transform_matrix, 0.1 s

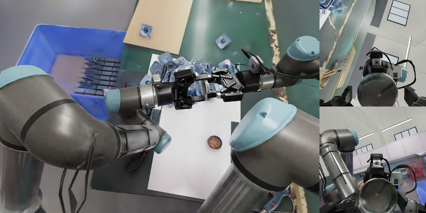R 527 -135 276, -32 95 0, 90 30 -31, 68. L 526 -135 277, 31 -95 0, 29 10 95, 88. Camera 126 -41 902, 44 7 -89, 15 -99 0
right matrix: 0.295 0.902 -0.316 0.527 0.094 0.302 0.949 -0.135 0.951 -0.310 0.005 0.276; gripper: 0.068
left matrix: 0.905 0.291 0.311 0.526 0.295 0.099 -0.950 -0.135 -0.307 0.952 0.004 0.277; gripper: 0.088

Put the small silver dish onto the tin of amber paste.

right matrix: 0.294 0.902 -0.316 0.527 0.094 0.302 0.949 -0.135 0.951 -0.309 0.004 0.276; gripper: 0.058
left gripper: 0.048
